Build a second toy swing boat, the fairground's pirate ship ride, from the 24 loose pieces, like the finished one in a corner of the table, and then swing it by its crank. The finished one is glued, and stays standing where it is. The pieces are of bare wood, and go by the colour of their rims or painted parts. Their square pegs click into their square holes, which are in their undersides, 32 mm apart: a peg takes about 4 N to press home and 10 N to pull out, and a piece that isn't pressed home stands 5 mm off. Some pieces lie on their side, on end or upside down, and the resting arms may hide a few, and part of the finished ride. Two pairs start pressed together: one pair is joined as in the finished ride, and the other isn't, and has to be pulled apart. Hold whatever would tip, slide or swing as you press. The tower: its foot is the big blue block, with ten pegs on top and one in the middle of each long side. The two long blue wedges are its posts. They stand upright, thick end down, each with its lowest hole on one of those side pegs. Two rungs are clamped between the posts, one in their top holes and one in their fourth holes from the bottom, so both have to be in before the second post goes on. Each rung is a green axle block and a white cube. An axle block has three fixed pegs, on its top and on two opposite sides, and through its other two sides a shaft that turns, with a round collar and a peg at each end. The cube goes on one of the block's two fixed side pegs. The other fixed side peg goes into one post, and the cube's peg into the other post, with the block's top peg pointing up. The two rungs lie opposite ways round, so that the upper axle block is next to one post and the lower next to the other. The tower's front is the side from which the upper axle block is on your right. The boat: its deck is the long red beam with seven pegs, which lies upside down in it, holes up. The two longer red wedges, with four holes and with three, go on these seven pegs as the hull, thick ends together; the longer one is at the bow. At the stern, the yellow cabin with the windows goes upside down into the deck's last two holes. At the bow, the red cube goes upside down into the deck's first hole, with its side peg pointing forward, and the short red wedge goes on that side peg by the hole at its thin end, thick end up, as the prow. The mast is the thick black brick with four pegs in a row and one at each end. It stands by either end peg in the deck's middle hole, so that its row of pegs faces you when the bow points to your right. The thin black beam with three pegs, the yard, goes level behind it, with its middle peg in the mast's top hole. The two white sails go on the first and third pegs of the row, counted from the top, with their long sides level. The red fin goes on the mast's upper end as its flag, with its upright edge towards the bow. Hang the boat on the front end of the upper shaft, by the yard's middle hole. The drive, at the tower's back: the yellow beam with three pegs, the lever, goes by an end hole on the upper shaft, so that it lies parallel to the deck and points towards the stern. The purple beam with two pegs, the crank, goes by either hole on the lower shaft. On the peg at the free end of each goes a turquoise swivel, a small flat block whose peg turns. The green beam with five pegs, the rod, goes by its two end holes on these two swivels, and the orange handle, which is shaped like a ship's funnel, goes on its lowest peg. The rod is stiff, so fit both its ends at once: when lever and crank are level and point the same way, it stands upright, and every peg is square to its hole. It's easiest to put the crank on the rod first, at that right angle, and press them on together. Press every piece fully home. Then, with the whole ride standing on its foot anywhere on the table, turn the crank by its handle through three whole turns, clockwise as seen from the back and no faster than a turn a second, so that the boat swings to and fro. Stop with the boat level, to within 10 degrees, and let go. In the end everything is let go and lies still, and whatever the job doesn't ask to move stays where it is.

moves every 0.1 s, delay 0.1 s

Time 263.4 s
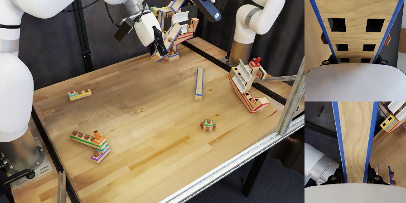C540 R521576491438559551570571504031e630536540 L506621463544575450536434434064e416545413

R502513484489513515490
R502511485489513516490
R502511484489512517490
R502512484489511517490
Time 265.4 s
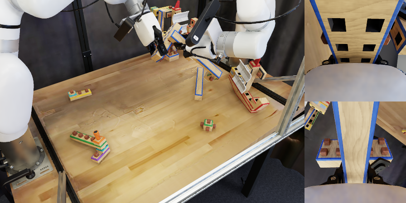C540 R521604465429528565450546426031e587542514 L506621463544574450536434434064e416545413

hold
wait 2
R500501501
R499503501501500500490
R498504502
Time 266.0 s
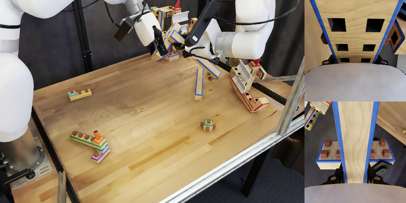C540 R521604466429528565450546426031e587542515 L506621463544574450536434434064e416545413

R498504503
R498503503
R499502503
R499501503
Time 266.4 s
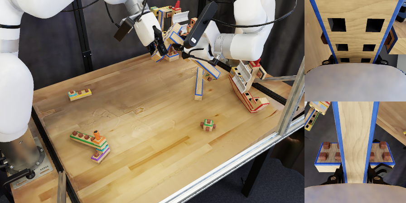C540 R521606467429527565450547427031e587542515 L506621463544574450536434434064e416545413

R499501503
R499501502
hold
hold
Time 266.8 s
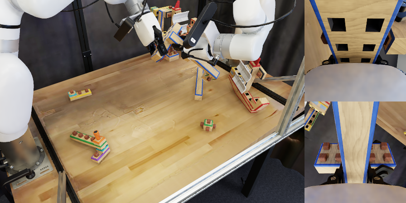C540 R520606468429527565450547427031e587542515 L506621463544574450536434434063e416545413

hold
R499501501
R498503502
R498504503
R498503504
R498503504
R498503504
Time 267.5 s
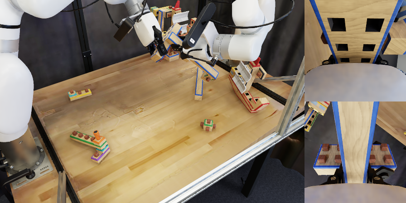C540 R520607468429527565451546427031e587542515 L506621463544575450536434434063e416545413

R498503504
R498503504
R498503504
R498503505
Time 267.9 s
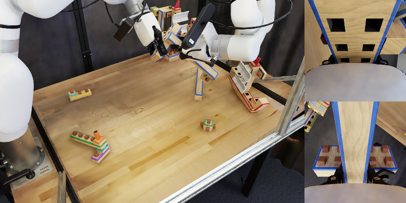C540 R519608469429527565451546426031e587541516 L506621463544575450536434434063e416545413

R498503505
R498503504
R498503504 L502499499
R498503503 L502499498
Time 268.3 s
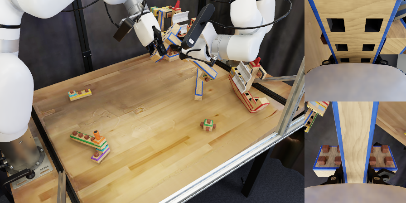C540 R519608470429527565451546426031e588541516 L506621464544575450536434434063e416545413

R498502503 L502498498
R498502503 L502498498
R499502503 L502498498
R499502503 L502498498
R498502503 L502498498
R498502503 L502498498
R500499499 L502498498
R502496496 L502498498
R502497496 L502498498
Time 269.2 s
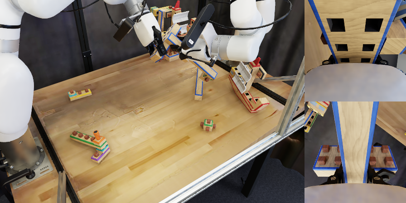C540 R519608470429527565451547427031e587541516 L506621464544575450536434434063e416545413

R500498498
L500500500500500500519
L500500500500500500519
L500500500500500500516
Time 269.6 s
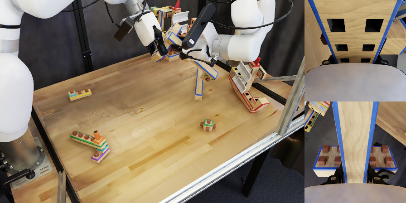C540 R519608469429527565450547427031e587541516 L506620463544574450535434433070e416545413

L499502501499500500505
L499502501
L499502501
hold
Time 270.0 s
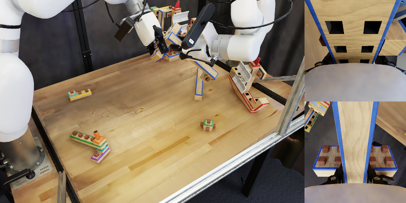C540 R519608469429527565450547427031e587542516 L507620463544574449535434434081e416545413

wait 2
L494493506
L490485512
L490478518501500499500
L493476519500501499500
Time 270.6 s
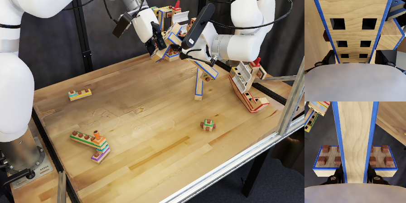C540 R519608469429527565450547427031e587542515 L504616465544574448535433434081e416546415

R506498494503499498490 L504483513495507491500
R513496488506498495490 L514491509491513483500
R518494482509495492490 L505493515487517476500
R519493480513493490490 L494486523486519469500
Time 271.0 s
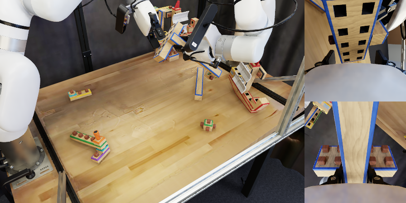C540 R523606466429526566455555430031e586543513 L506609469547559434511422438081e418554425

R514495481514493489490 L483484532488513470500
R507499483515493488490 L481482530489510473500
R499501487515493488490 L487484519492507479474
R496503488515493488490 L493492510495504484474
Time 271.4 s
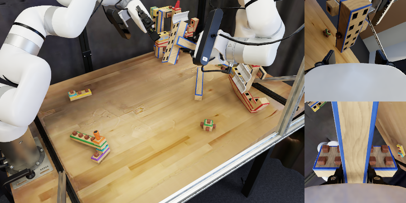C540 R527605459427524564473576441031e585545509 L499602478550524416467416457077e416577445

R491504489515494489490 L504494492498502491481
R488506489516494489490 L511502482
R482508491516494488490 L507501484
R479509491516495489490 L501503494
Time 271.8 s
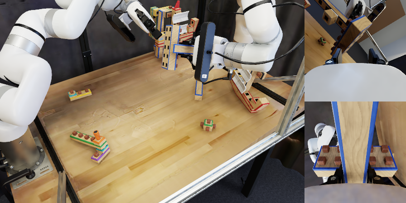C540 R522606454424522562494591460031e582548506 L501600476550516415456420459055e415579446

R477509492516495489490 L499503501
R477511493516495489490
R477509495516495489490
R477509497516495489490
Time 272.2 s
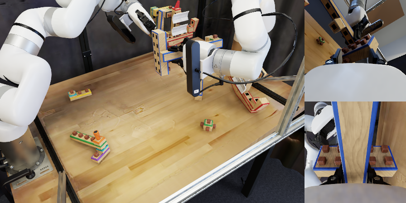C540 R513610451423520560512598484031e578552503 L501601475550515415456420460055e416578445

R478507499516495490490
R478507501517495489490
R479507504517495489490
R479506507517496490490
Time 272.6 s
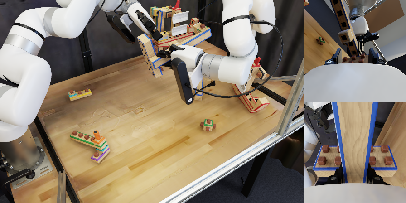C540 R504613450421518558529595511031e575554503 L501601475550515415456419460055e416578445

R478505513517496491490
R476505517516496491490
R479503517512497493490
R482503515508498495490
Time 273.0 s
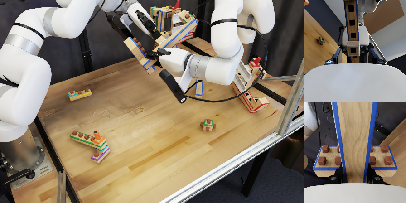C540 R494615455419515557541584535031e573554505 L501601475550516415456419460055e416578445

R491501508504499498490
R497500504
hold
hold
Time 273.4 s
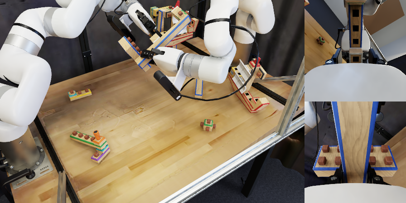C540 R491615458419515557543581540031e572553507 L501601475550516415456419460055e416577445

hold
L506502489
L512504478
L514503471
L513504472
L509503480
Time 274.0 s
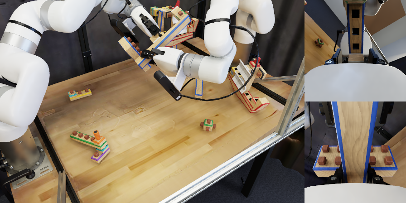C540 R491615458419515557543581540031e573553507 L506603467550516415456420459055e417570441

L506502487
L503501494499500501460
L501499497499500500460
L500498500500500500460
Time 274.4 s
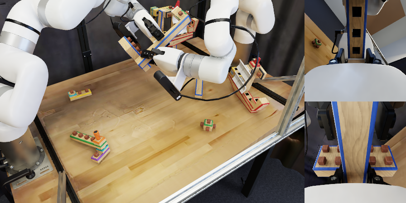C540 R491615458419515557543581540031e573553507 L508604463550516415457419460038e417567438

L500499500500500500469
L500499500500500500469
L500500500500500500469
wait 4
R500500500500500499519
R500500500500500499519
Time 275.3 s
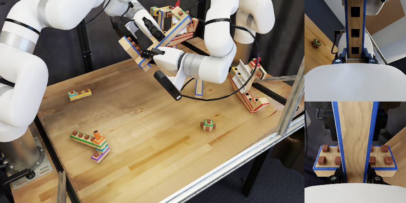C540 R491615458419515557543581540032e573553507 L508603463550515415457419460031e417567438

R500500500500500500516
R500500500500500500505
hold
hold
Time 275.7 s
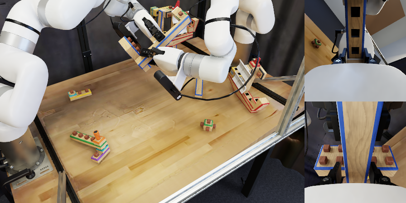C540 R491615458419515557543581540048e573553507 L508604463550515415457419460031e417567438

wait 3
R509499495
R517498489
R531497484498500498500
R541496485497500496500
R553494494493499490500 L497509501504500503490
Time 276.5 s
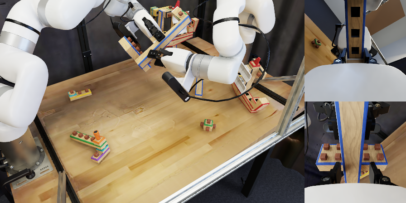C540 R500615454420518558546580538048e576551506 L508604463550515415457419460031e417566438

R562495506489499485500 L493519503507500506490
R563491511485499481500 L489530504513500512490
R563492512483499478500 L486539505518499517490
R561489514481499477500 L487536505520498519490
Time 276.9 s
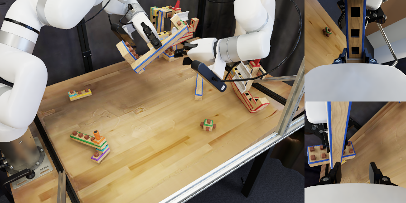C540 R523615455428545553564572527048e587542515 L505612464547530417466420451031e418564436

R561490515481499476500 L486535504520498520490
R558488518481501478500 L487533503521498519490
R556489519481503478500 L487531503521497519490
R556491519482503477500 L487531502521497519490
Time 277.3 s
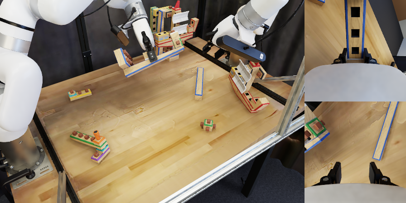C540 R552614459454583533589545511048e624535532 L500627467536567434489433426031e420555426

R558493518482502476500 L487532502521497519490
R557494517484501479500 L486533501521496518490
R556495517486501482500 L486534502522496517490
R543497513491501488500 L485535501519496516490
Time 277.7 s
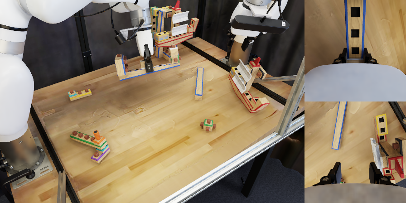C540 R577611465488599509599512501048e641541550 L494640471516592463510461408031e421548414

R529498510495501494500 L485535500517497514490
R515500505498500497500 L484542502516497512490
R504500502 L485548501514498511490
L488544498507499507490
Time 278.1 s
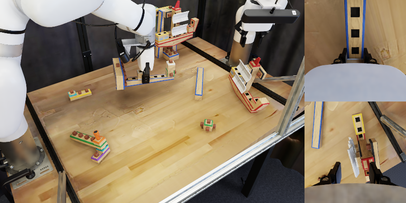C540 R591610469500600500600500500048e646546560 L489657473497600495521496402031e424546407

L494536497
L497522500
L498515499
L500506500
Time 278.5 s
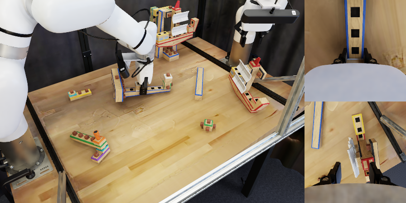C540 R591610469500600500600500500048e646546560 L486669473492600498522500403031e429549407

L499503500
L500501500500500500515
L500501500500500500515
L500501500500500500513
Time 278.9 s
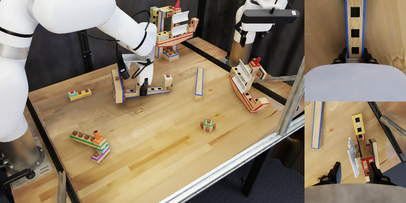C540 R591610469500600500600500500048e646546560 L486671473492600498522500402036e429550408

hold
hold
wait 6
L500490500
L501480500
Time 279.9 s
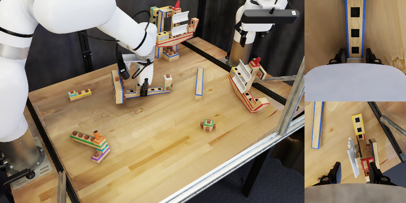C540 R591610469500600500600500500048e646546560 L486670473492600498522500403045e429549408

L507466499
L510459497501499500500
L525459483501493499500
L537464469502487498500
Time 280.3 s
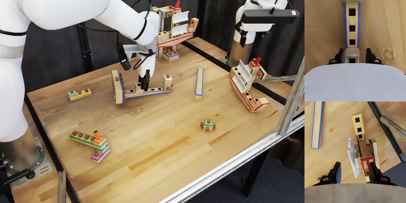C540 R591610469500600500600500500048e646546560 L489658471492600498526500403045e426546404

L544471459502483498500
L545476457502480498500
R488500505498502498500 L546484456502477498493
R476500509496505496500 L548490455502475498493
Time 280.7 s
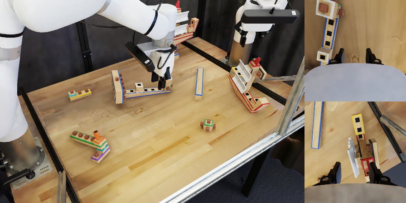C540 R591610469501600500600499500048e646546560 L506647454494600498554502416044e427545398

R456500517491512490500 L547499454502475498495
R443500522487516486500 L547504454502476498500
R435501526485522480500 L546507454501477499500
R435500525484523476500 L547507455501477499500
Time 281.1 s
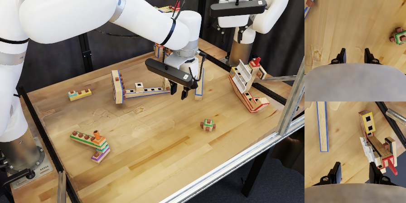C540 R572610476515598484597482485048e641543557 L525647435497600499583502444038e434549393

R433499526485524473500 L548507456501479498500
R431498526486524471500 L548507455501482498500
R429498526489522470500 L538510464501488499500
R428499528491519470500 L530512473501493499500
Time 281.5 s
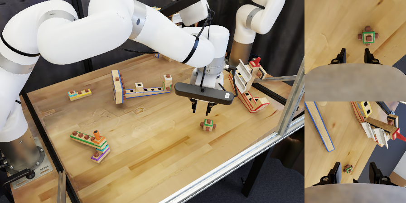C540 R550609484540582458577446467048e622535548 L541650418499600499595501470038e444556388

R428500528493515473500 L516518488501497499500
R428502529495513476500 L506523496
R443503522498508485500 L499515500
R457504517500505492500 L498506500
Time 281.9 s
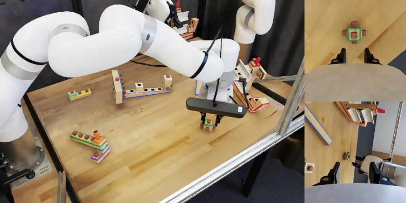C540 R522608495558552437536415463048e582540534 L549658412500600500597500476038e449562386

R478500507500502497500
R492502504
hold
hold
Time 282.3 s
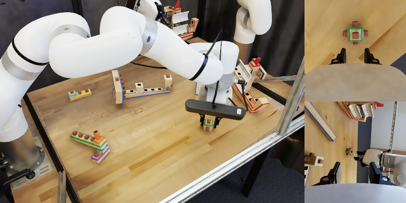C540 R513609498558549435531413461048e572545533 L549659412500600500597500476038e450563386

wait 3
L500511500
L500522500
L497530499
L497529499
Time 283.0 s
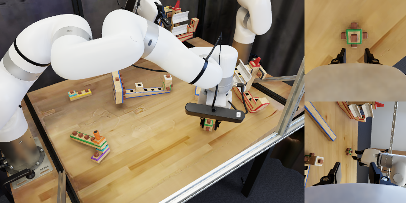C540 R513609498558549436531413461048e572545533 L550664412501600500597499476038e451564386

L498520500
L499513500
L500506500500500500461
L500503500500500500461
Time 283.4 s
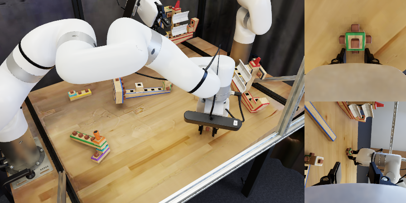C540 R513609498558549436531413461048e572545533 L549671412500600500597500476033e452567386

L499501500500500500473
L499501500500500500488
L499501499500500500488
L500501499500500500488
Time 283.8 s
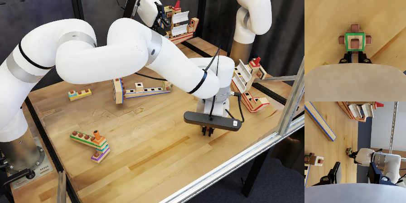C540 R513609498558549436531413461048e572545533 L549671412501600500597500476013e452567386

hold
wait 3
R495505493499500500507 L499489500
R490510486499500500507 L499478500
R482519475500499499505 L500472505500507500490
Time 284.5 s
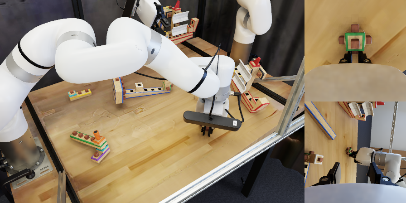C540 R512610496558549435531413462052e570546532 L548669411500600500597500476013e452566386

R475525467 L497473510501514501490
R484526466 L493480516502524501490
R495523471 L491485519502534502490
R506516478 L488490520502539504490
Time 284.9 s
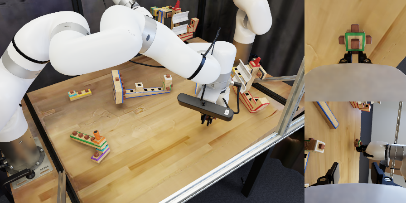C540 R505618486559549435531413462054e563552529 L547660415499600502589502454013e449563387

R513514483 L489491520501542504490
R510507490 L491490517500543504490
R505502497 L491490517501543505490
L492491515501543506490
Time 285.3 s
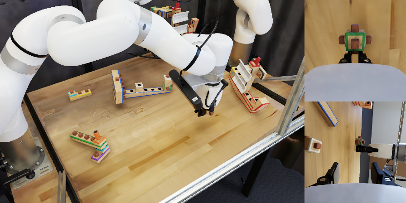C540 R508623478559549436531413462054e564552527 L542657424494600506542508410013e447560392

L493491514500542506490
L493492515499542507490
L493491514499542507490
L494492513498542508490
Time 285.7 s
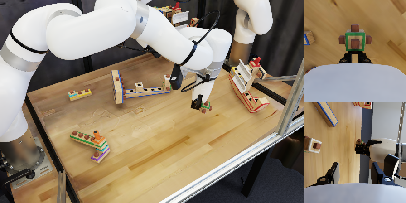C540 R508623478559549436531413462054e564551527 L538653431490599512468509406013e445559396

L493492513498543509490
L495492514497542508490
L494492513497541509490
L494492513497541510490
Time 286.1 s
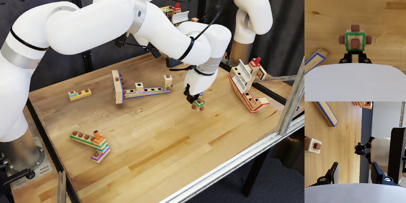C540 R508623478559549436531413462054e564551527 L535650437486597517416497446013e444559399

L494492512496542511490
L494493512496542511490
L494493512496541511490
L494493512495541512490
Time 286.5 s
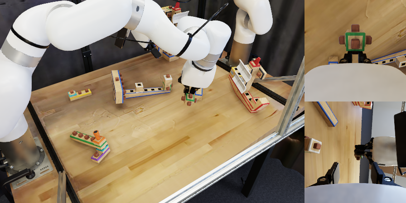C540 R508623478559549436531413462054e564551527 L532648443482596522403479509013e443559402

L494492513495541513490
L493493513494540513490
L493493512493540514490
L492493514493540514490
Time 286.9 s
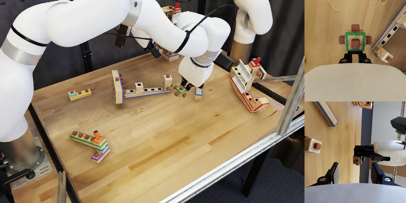C540 R508623478559549436531413462054e564551527 L529644448478594527434465567013e442559405

L493493514493540514490
L491492515493539515490
L491491515493539516490
L491491516492539516490
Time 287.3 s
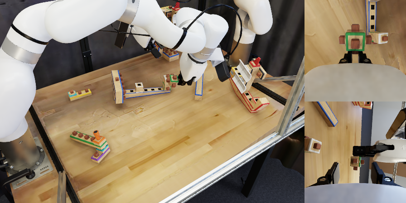C540 R508623478559549436531413462054e564551527 L525642454474591532495466594013e441559407

L491491517491538517490
L489489519491537517490
L489489520491537517490
L490490518494528513490
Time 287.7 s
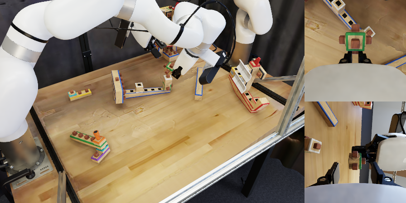C540 R508623478559549436531413462054e564551527 L520638462470588536557486581013e439559410

L492492514495518509490
L495495507497509504490
L499498503
hold
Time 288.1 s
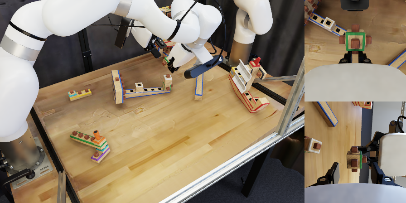C540 R508623478559549436531413462054e564551527 L518635467469587538575498566013e438558411

hold
hold
R504504495
R509508490
R512509488
